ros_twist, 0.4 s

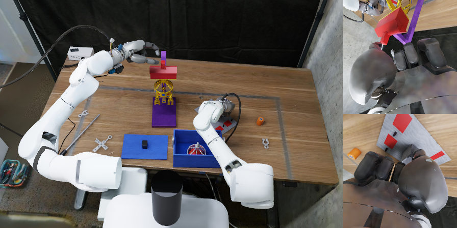R 601 -176 42, 21 16 -97, -67 74 -2, 37, tips 9 -137 239, 13 -188 243, 17 -136 140, 37 -141 133, 51 -143 120. L 575 123 418, 8 -76 -65, 99 10 0, 36, tips -38 141 238, -37 186 239, -8 145 143, 13 145 141, 30 153 122. Camera -339 -14 1292, 59 5 -81, 9 -100 1

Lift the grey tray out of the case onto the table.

right_twist: {linear: {x: -0.003, y: 0.000, z: 0.001}, angular: {x: 0.01, y: 0.01, z: 0.00}}
right_gripper: {position: 0.056}
right_thumb: {thumb_x: -0.008, thumb_y: 0.019, thumb_z: 0.004}
right_index: {index_x: -0.007, index_y: -0.022, index_z: 0.003}
right_middle: {middle_x: 0.000, middle_y: 0.000, middle_z: 0.000}
right_ring: {ring_x: 0.000, ring_y: 0.000, ring_z: 0.000}
right_little: {little_x: 0.000, little_y: 0.000, little_z: 0.000}
left_twist: {linear: {x: -0.002, y: -0.050, z: -0.048}, angular: {x: 0.00, y: 0.00, z: 0.00}}
left_gripper: {position: 0.034}
left_thumb: {thumb_x: 0.000, thumb_y: 0.000, thumb_z: 0.000}
left_index: {index_x: 0.000, index_y: 0.000, index_z: 0.000}
left_middle: {middle_x: 0.000, middle_y: 0.000, middle_z: 0.000}
left_ring: {ring_x: 0.000, ring_y: 0.000, ring_z: 0.000}
left_little: {little_x: 0.000, little_y: 0.000, little_z: 0.000}
